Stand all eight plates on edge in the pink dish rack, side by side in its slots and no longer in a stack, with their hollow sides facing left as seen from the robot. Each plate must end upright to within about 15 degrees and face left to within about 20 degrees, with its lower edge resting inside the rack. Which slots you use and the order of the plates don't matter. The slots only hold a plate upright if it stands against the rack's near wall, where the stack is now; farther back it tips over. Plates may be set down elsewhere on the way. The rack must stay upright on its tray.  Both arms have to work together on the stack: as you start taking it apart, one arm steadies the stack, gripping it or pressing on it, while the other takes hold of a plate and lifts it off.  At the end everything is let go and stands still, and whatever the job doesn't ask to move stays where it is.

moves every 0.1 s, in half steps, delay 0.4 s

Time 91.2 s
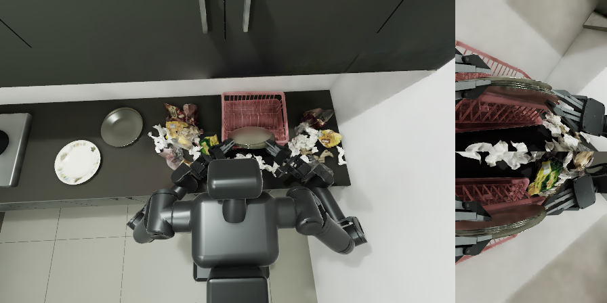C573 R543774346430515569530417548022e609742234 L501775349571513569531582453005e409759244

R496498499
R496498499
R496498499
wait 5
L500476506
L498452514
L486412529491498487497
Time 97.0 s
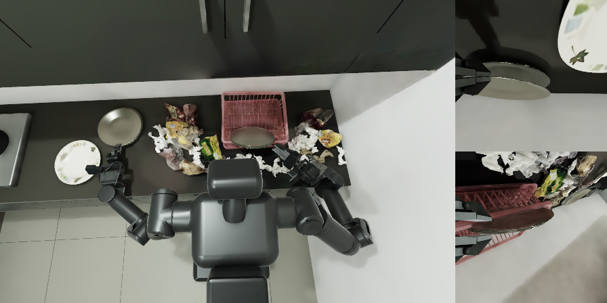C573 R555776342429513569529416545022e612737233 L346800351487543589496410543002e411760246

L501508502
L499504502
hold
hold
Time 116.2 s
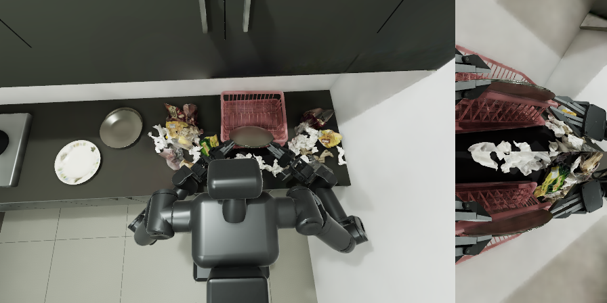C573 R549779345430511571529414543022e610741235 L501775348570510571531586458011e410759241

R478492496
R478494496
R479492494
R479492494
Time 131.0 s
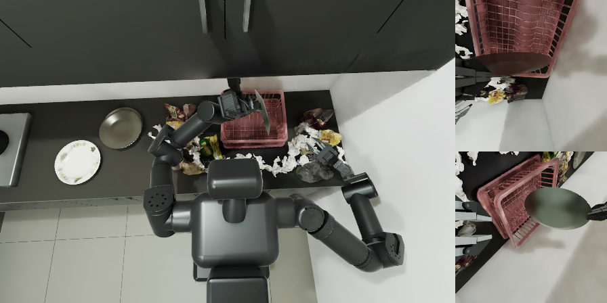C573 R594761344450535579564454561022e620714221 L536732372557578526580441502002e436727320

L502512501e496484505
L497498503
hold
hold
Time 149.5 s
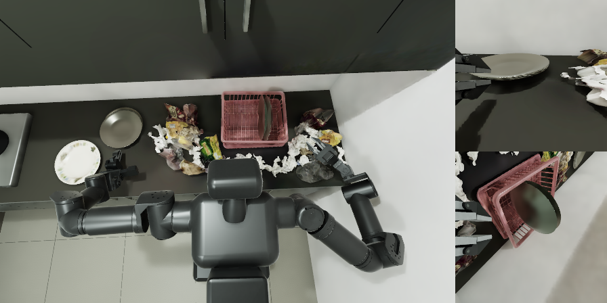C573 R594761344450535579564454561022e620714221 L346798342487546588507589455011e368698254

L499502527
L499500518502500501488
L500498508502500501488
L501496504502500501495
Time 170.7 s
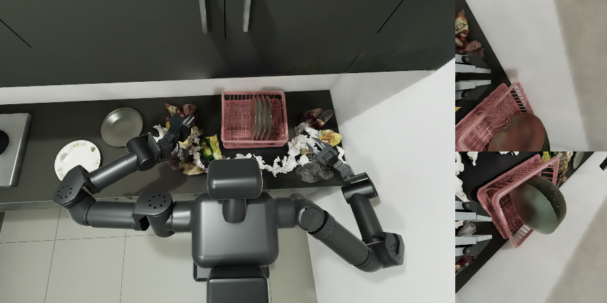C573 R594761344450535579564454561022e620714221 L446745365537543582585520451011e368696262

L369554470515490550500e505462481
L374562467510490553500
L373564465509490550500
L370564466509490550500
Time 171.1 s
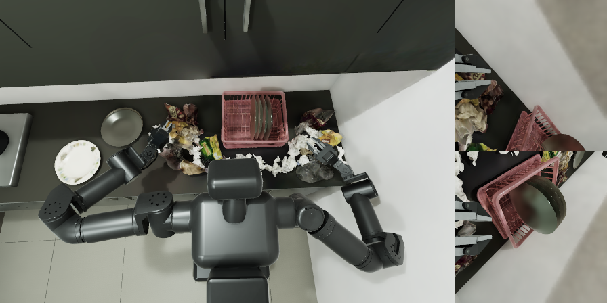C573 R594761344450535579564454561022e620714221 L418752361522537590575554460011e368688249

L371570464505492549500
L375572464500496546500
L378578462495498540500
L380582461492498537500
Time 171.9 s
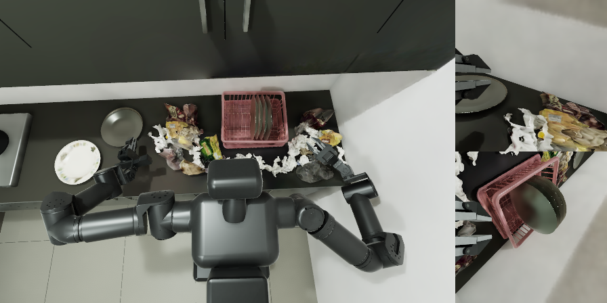C573 R594761344450535579564454561022e620714221 L369777349492532594525592471011e368688249

L450582507491502512500
L479564525
L498534522
L499510510
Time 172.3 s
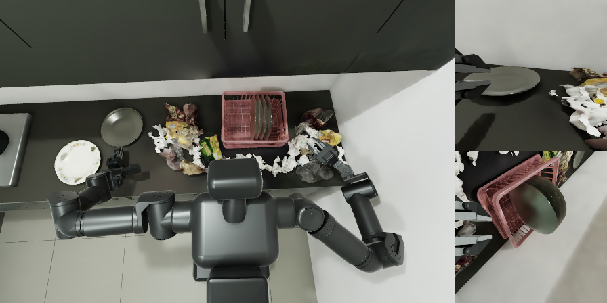C573 R594761344450535579564454561022e620714221 L349794344488540591507592460011e368696253

hold
hold
hold
hold
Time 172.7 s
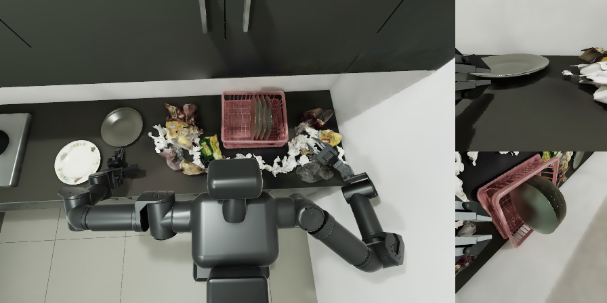C573 R594761344450535579564454561022e620714221 L346802346488542590506591459011e368705258

L496502515499498502500
L496506530498498501500
L497506532
L497504526
L499504520
L499502520
L499500512500500500488
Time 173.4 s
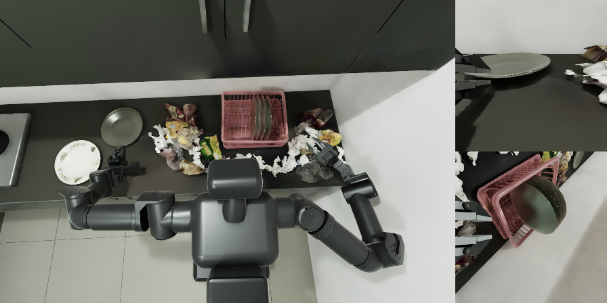C573 R594761344450535579564454561022e620714221 L346803351487543589506590458011e369706259

L501500504500500500488
L502500501500500500495
hold
hold
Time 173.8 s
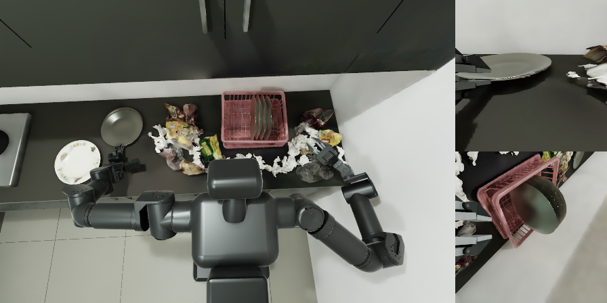C573 R594761344450535579564454561022e620714221 L345804354487543589506590457005e369708261

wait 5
L500472500
L500444500
L524408503508500494499
L555392503512498485499
L591392500517496478499
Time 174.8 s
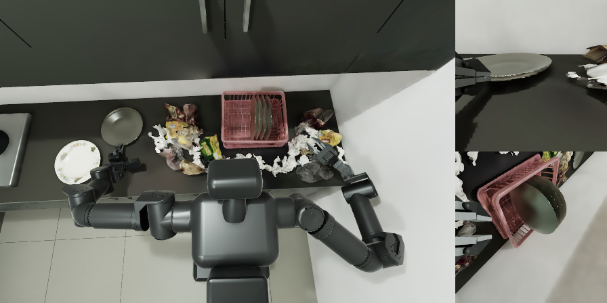C573 R594761344450535579564454561022e620714221 L346803353487544589506590457002e369705259

L606396498520496474499
L618406499517498469499
L617408503513498466499
L620412510507500460499
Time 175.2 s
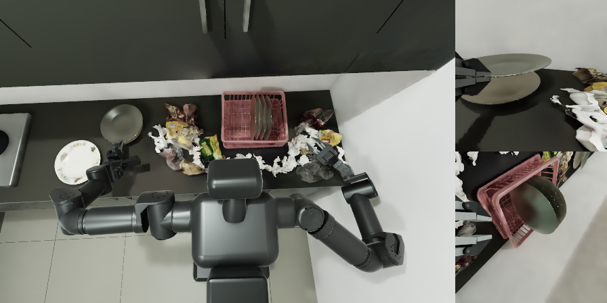C573 R594761344450535579564454561022e620714221 L356784353489539592515592463002e368694253

L624414516502502457499
L627418520496504453499
L630420525495508451499e503478497
L627424529491510450499e500488506
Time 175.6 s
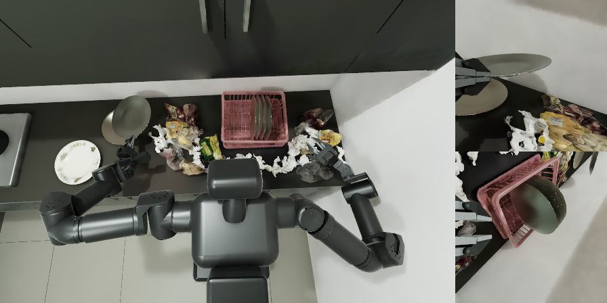C573 R594761344450535579564454561022e620714221 L380768353496534594539587471002e368684247

L626434526487510449499
L627436527485508448499
L635432531485508448499
L640432528482506452499
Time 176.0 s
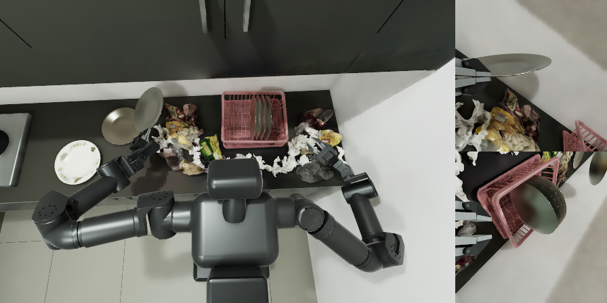C573 R594761344450535579564454561022e620714221 L405753358512538592566566464002e369681246

L642434527481504455499
L646434526480502461499
L647436524474500466499
L652436521471496471499
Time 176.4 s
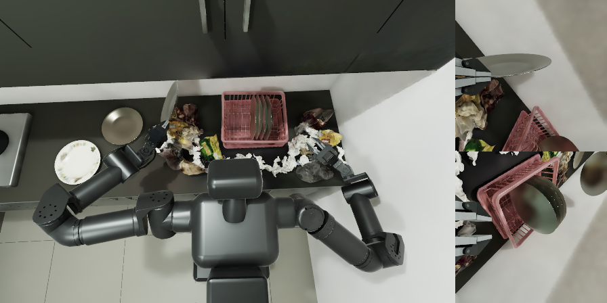C573 R594761344450535579564454561022e620714221 L431744362530545584583531454002e368687253

L649436522470494473499
L655440518467494476499
L651446517464492480499e613560662
L654452513464494482499e628540645
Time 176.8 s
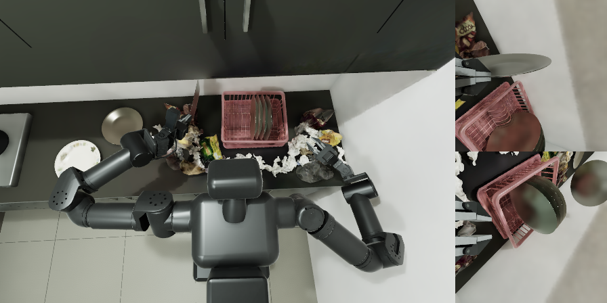C573 R594761344450535579564454561022e620714221 L458735365538555575589500455002e372700274

L656454512462492479499
L642478510464492482499
L633502506465494484499
L597544502474494491499e570504538
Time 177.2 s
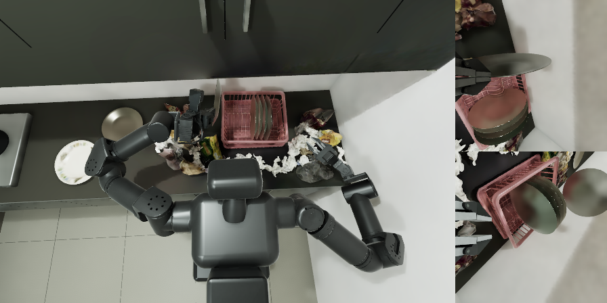C573 R594761344450535579564454561022e620714221 L487726368541568561591476465002e390711303

L571570499481496493499e541514516
L543576502487496496499
L537570500488498497499
L521542498494500498499
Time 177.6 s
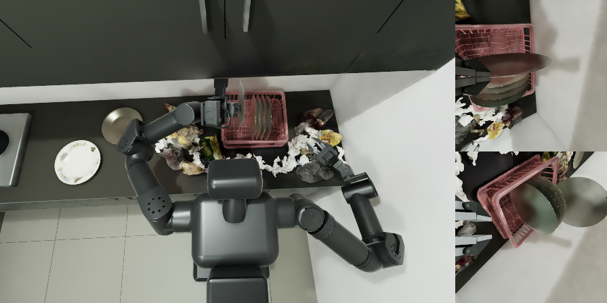C573 R594761344450535579564454561022e620714221 L512726369547575546588459478002e410715318

L509518498
hold
hold
hold
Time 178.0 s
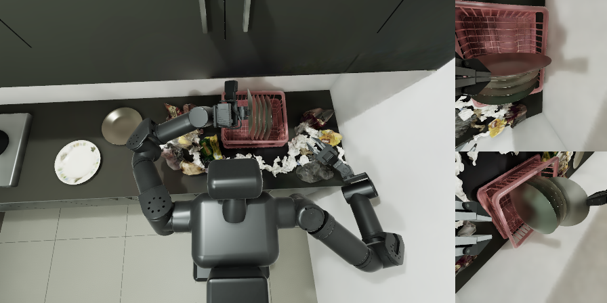C573 R594761344450535579564454561022e620714221 L519739369547578542588456482002e415718320

hold
L504516501498498501499
L506532500499498504499
L509542498498498506499
L509544498498498508499
L509542498498498508499
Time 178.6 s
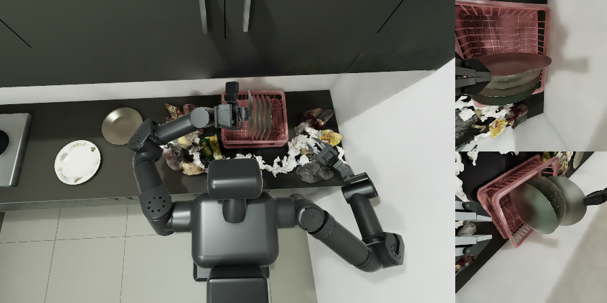C573 R594761344450535579564454561022e620714221 L520739369547578542588456482002e416719320

L507538498498498506499e507496504
L505532497498500506499e503492505
L502526501
L501512502
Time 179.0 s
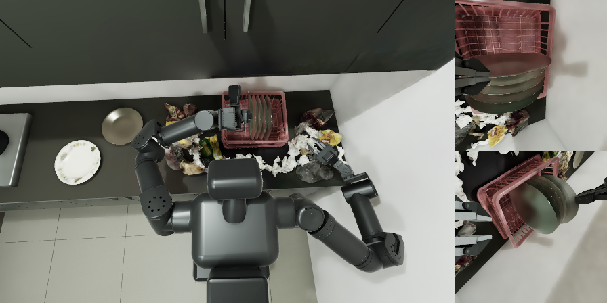C573 R594761344450535579564454561022e620714221 L521747369543580542590460484002e418720320

L502506501
hold
hold
hold
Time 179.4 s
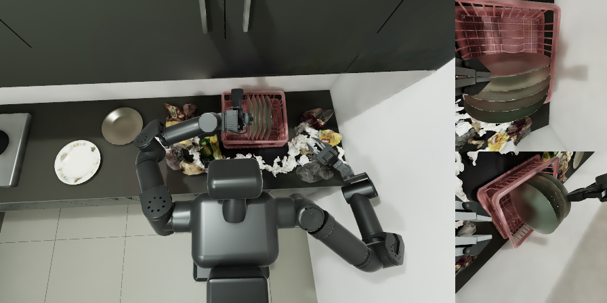C573 R594761344450535579564454561022e620714221 L522753369540581542591463484002e420720320

L501500498500500500514
L501500498500500500511
L501500498500500500508
hold
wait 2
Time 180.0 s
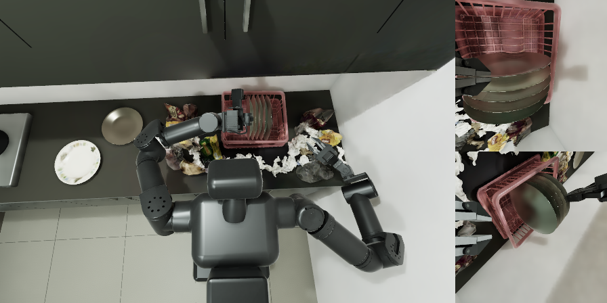C573 R594761344450535579564454561022e620714221 L522753369540581542591463484011e420720320

L484480489
L470460479501500502500
L423462485519504505500
L383474495535510510500
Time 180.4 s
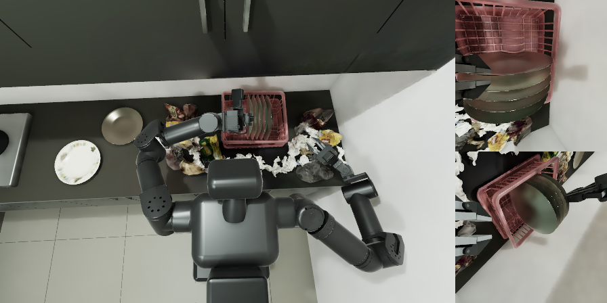C573 R594761344450535579564454561022e620714221 L522753369541581542591463484011e418720320

L353492499540512513500
L349496500542512514500
L343500498541512516500
L341502496541510516500
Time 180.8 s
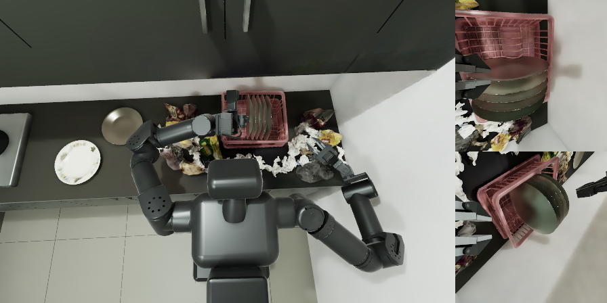C573 R594761344450535579564454561022e620714221 L509746366540577550592468476011e407718314

L341504496539510517500
L342508492536510518500
L339514489535506524500
L341524483531504529500
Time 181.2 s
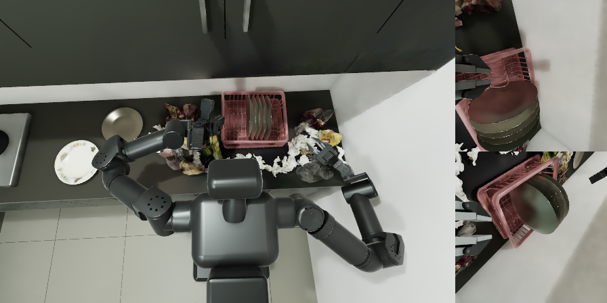C573 R594761344450535579564454561022e620714221 L480744367540561569590487459011e383711293

L344534478528502535500
L345540476524500540500
L348550473521496545500
L350554473520492549500
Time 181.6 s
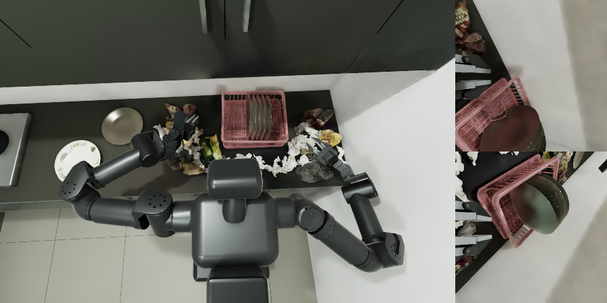C573 R594761344450535579564454561022e620714221 L451744366538545581586514452011e369699266

L357558471515490552500e505456474
L363558469512488553500e503464488
L366564465510490553500
L364570465510490553500
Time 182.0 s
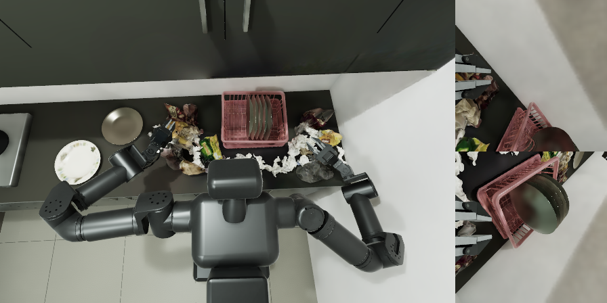C573 R594761344450535579564454561022e620714221 L422751362525537589576550458011e368688251

L363574464507490552500
L366578465503492549500
L372582467498496543500
L375588466493498540500
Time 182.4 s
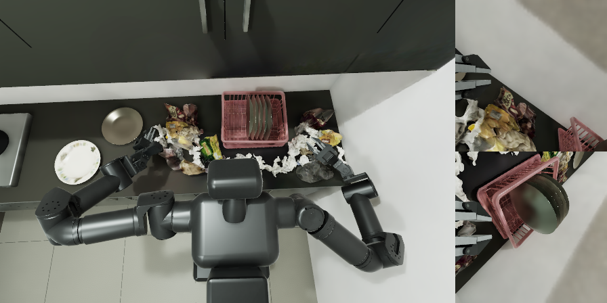C573 R594761344450535579564454561022e620714221 L395761356505532595553579470011e368684248

L379592465489500534500
L383596466485502531500
L392598477484502527500
L402600486485502525500
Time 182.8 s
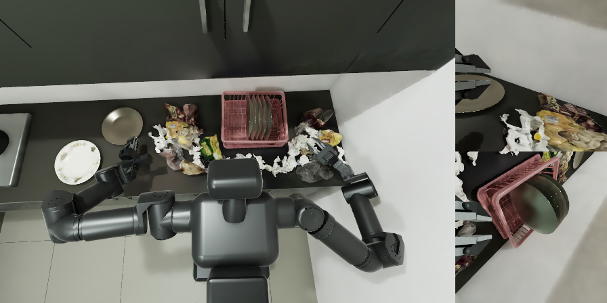C573 R594761344450535579564454561022e620714221 L370776350493531595526592472011e368688250

L442584509492500514500
L474568526
L497536524
L497510512
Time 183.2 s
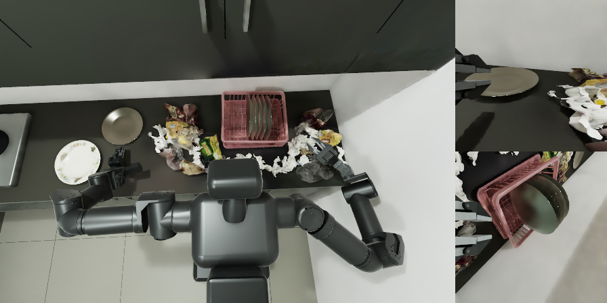C573 R594761344450535579564454561022e620714221 L349795346488538592507592463011e368698255

L495496505
L495496503
L497496503
L497496503
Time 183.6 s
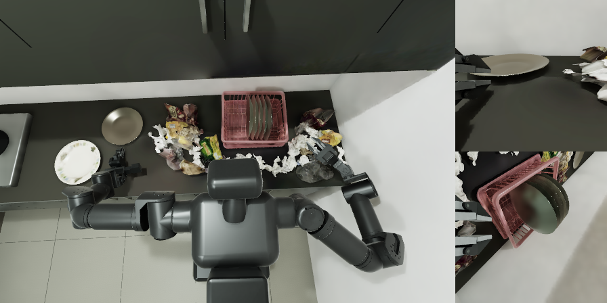C573 R594761344450535579564454561022e620714221 L346804349487539591506592461011e369708259

L498498501
hold
hold
hold
hold
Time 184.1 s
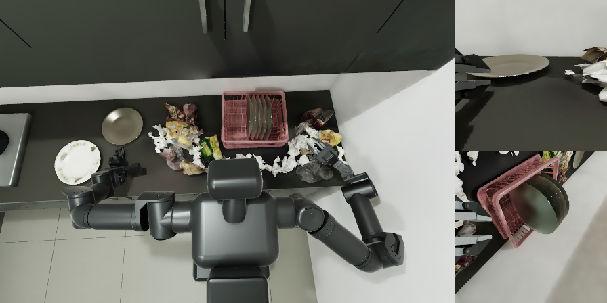C573 R594761344450535579564454561022e620714221 L346804349487539591505592461011e369709260

L497506518
L494512536
L500512539
L499508533
L499506527
L499504525
L503502513498502499488
L503500505499502498488
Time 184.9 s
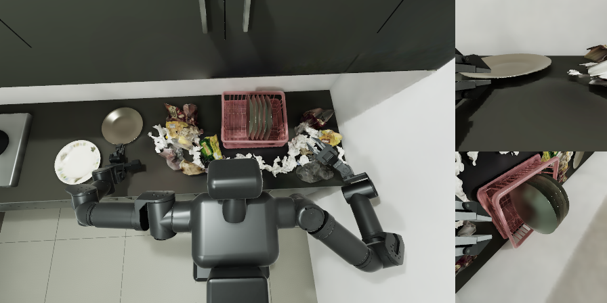C573 R594761344450535579564454561022e620714221 L345806355487539591505592461011e370712262

L499498502501500498495
hold
hold
hold
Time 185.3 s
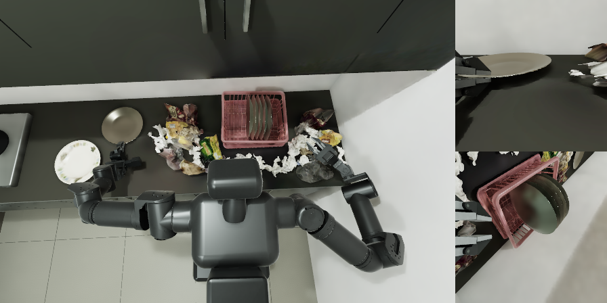C573 R594761344450535579564454561022e620714221 L345807358488540591505592460002e371714264

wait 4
L500472500
L500446500
L526412497505498495499
L554394492509498488499
L590392490512500478499
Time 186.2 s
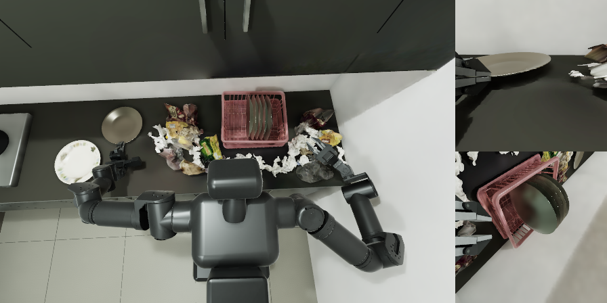C573 R594761344450535579564454561022e620714221 L345806358488540591506592460002e370711262

L599396486515498475499
L614404486512498470499
L615408488508498469499
L619408497506502464499
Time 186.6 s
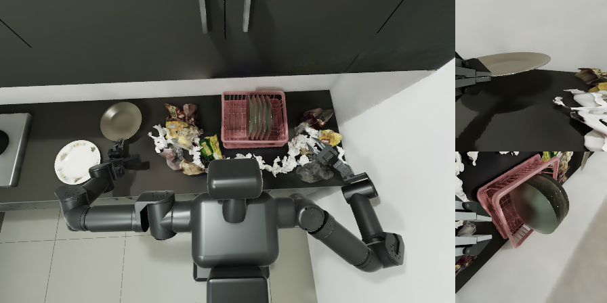C573 R594761344450535579564454561022e620714221 L354787357489536593514593466002e368698256

L623412505502504461499
L625418512498504456499
L631422515492506452499
L631424522491510450499e504478499
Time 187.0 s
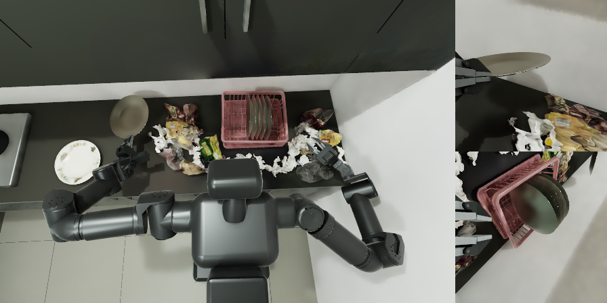C573 R594761344450535579564454561022e620714221 L377769354495532595536589472002e368686249

L628426525490512447499e500490506
L628438525485510448499
L630438525485510450499
L640432526484510452499
